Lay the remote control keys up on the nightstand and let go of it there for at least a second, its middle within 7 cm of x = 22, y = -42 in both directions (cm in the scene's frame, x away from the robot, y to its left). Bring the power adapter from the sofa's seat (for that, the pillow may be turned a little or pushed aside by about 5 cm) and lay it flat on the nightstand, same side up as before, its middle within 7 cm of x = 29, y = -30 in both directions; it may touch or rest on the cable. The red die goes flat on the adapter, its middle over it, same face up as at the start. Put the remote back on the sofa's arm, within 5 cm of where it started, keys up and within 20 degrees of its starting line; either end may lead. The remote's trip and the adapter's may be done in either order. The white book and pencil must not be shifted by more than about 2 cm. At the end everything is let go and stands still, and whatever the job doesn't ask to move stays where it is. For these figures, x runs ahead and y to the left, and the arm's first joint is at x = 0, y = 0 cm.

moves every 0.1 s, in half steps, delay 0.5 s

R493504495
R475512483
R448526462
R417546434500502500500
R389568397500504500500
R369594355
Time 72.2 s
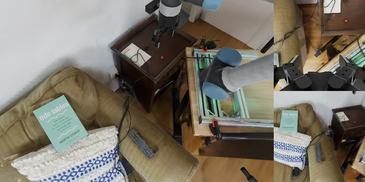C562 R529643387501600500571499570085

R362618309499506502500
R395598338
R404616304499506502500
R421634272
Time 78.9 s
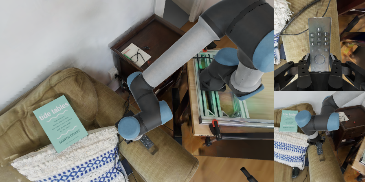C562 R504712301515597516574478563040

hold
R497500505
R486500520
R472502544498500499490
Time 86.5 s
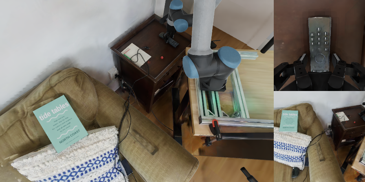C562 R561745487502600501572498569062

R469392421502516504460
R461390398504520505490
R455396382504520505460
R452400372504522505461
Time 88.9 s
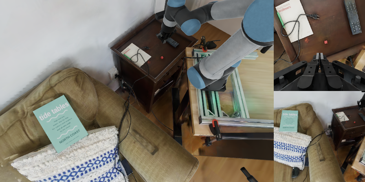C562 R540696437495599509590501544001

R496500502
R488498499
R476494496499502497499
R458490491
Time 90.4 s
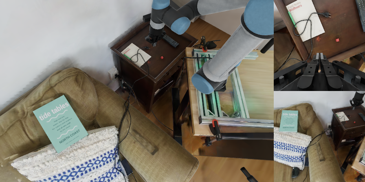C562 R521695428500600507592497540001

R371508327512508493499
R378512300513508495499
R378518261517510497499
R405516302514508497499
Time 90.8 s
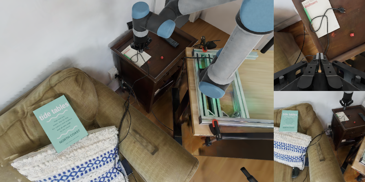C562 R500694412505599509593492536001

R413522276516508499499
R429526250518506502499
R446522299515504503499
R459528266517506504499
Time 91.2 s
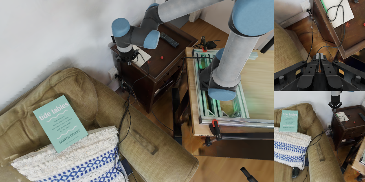C562 R485695389509599514594487532001

R474534240517506507499
R484528290515504506499
R499534261516504509499
R518538243517504511499
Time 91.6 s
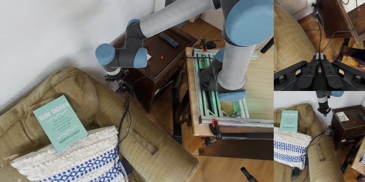C562 R475698362510597520595485528001

R518530294513504509499
R537536273514504512499
R555540261514502515499
R575546246515502517499
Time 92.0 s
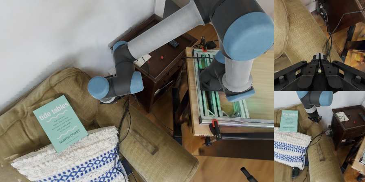C562 R472702334508596526596485525001

R563536298513502513499
R575538302511502515499
R584538310511502515499
R592538313510500517499
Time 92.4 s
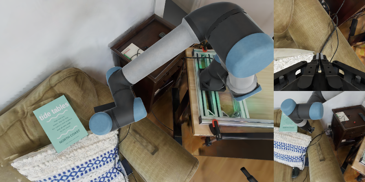C562 R475707307505595532596487523001

R597538324509500516499
R592534345507500515499
R579528375505500513499
R559520410503500509499
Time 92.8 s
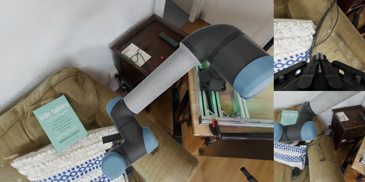C562 R484712280499593537597492522001

R537512443503500507499
R520508468
R509504484
R501502491
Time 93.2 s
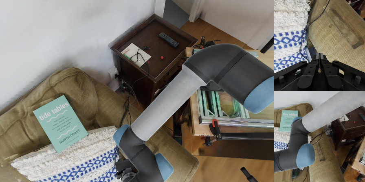C562 R495716260494591540598497521001

R499500494
R498500496
hold
hold
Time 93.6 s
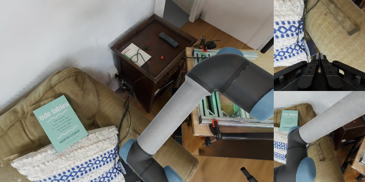C562 R500718253491591541598500521001

hold
hold
hold
R494514501502500501499
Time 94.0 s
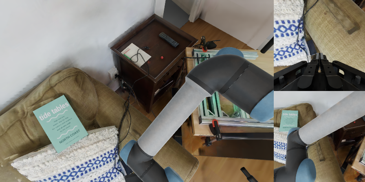C562 R500718253491591541598500521001

R477552501509502501499
R456608501519504504499
R433670505530506506499
R422724515539506507499
R438688516532506507499
R441710525534504507499
R452716535534504507499
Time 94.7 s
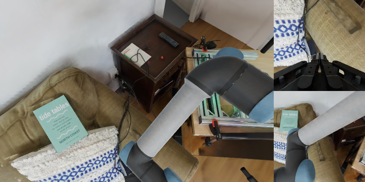C562 R499721253491590543598500521001

R460714541534502507499
R470680540528502505499
R481626531519500504499
R488576521512500503499
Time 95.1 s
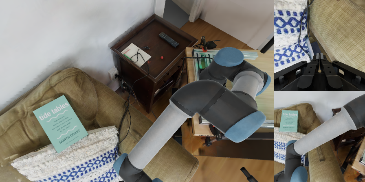C562 R490745254489582556598500519001

R494540513506500502499
R495520507
R498508503
R498504503
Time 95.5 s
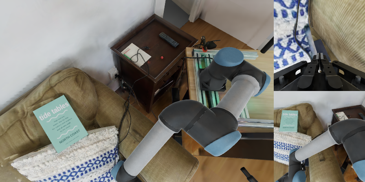C562 R486769258488574566598500518001

hold
hold
hold
hold
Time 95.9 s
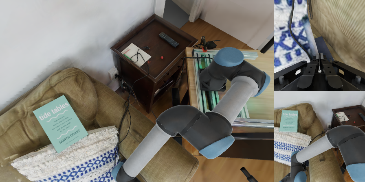C562 R485773259487572568598500518001

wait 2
R492500494
R483500489
R475500483
R470500480
R468500480
R466500479
R464500478
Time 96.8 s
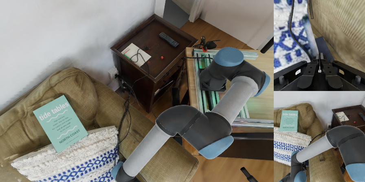C562 R484774259487572568598500518001

R461500478
R460498477
R459498479
R464500482
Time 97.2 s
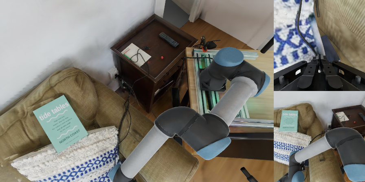C562 R481774257488572568598500518001

R469500486
R478500490
R486500493
R501498503
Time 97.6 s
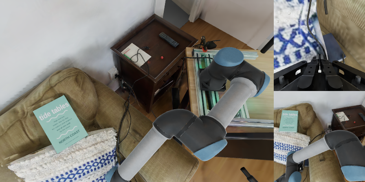C562 R477774254488572568598500518001

R513498509
R517498511
R520498516497498501499
R522498517
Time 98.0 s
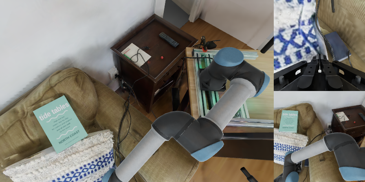C562 R474773252488572568598500518001

R524498521496496499499
R526496523496494499499
R522496517496494499499
R520496516496494499499
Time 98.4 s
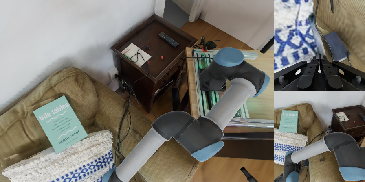C562 R476774253488572568598500518001

R519496515496496499499
R519496515494496498499
R517496514494496498499
R515494513496496499499
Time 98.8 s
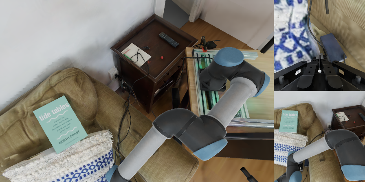C562 R479774256487573567598500520001

R514494512496496499499
R512494511
R510494510
R509496508497498501499
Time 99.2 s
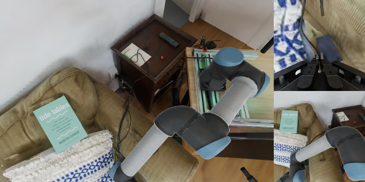C562 R481775258486574566598500521001

R507496507497498501499
R507496507
R507494505496496499499
R507494505
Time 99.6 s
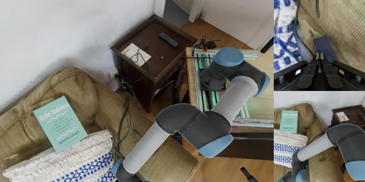C562 R483775260485575564597500523001

R507494505
R505494503
R505494503
R503494502
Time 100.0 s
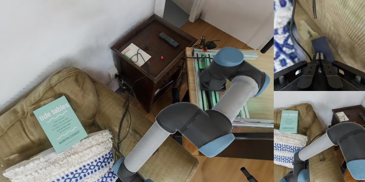C562 R484775261485576564597500523001

R502496501
R500498500
R501500498
R499502497
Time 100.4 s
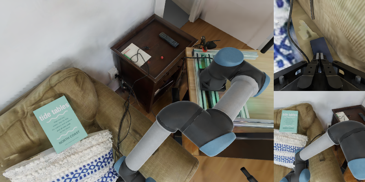C562 R485775262484576563597500524001

R499504497
hold
R501504498
R501506498
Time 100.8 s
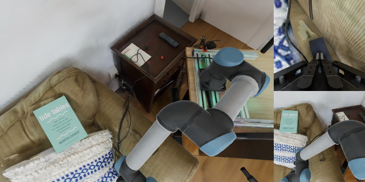C562 R485775262484576563597500525001

R501506498
R501506498
R501506498
R501506498
R501506498
R501506498
R503506499
R502506501
R502506501
R502506497
R505506493500502500499
R504506491
R505506489500504500499
R508506488
R509506487498506499499
R510506485
R510506485498506499499
R510506485
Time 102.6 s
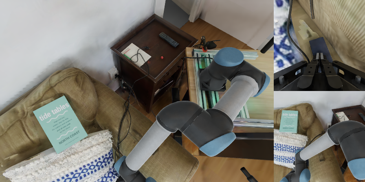C562 R485775261484576562597501524001

R510506485501506498499
R510506485
R510506485501506498499
R510506485
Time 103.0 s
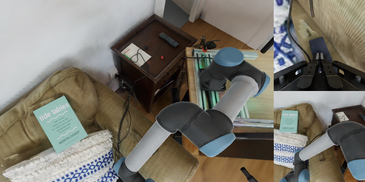C562 R485775260485577562598501522001

R510506485500506500499
R510508482
R510508482500506500499
R511508483
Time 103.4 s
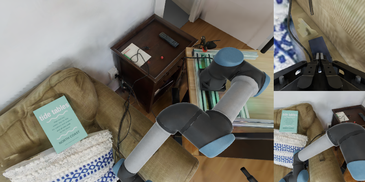C562 R485775258487577563598501520001

R511508483498506499499
R510508485
R510508485499506497499
R512508486
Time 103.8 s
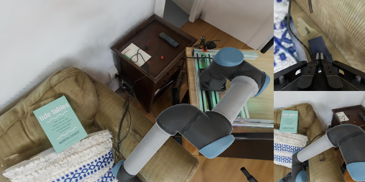C562 R485775257488577563598501517001

R511508488
R511498488
R512490486
R514480480507498500540
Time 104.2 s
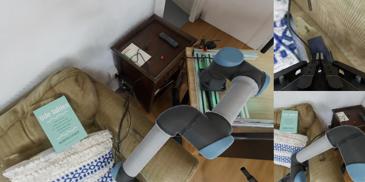C562 R486775255489577563599501515001

R515472474513496502540
R515466467519494504540
R518464464524494504540
R517464461525494505540
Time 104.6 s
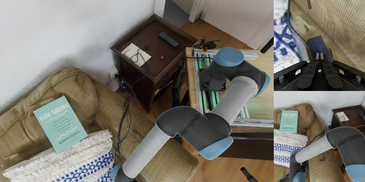C562 R486775254491577563599500514001

R518464459527494504540
R514472469521494505530
R512480479515496503527
R508488488509498501520
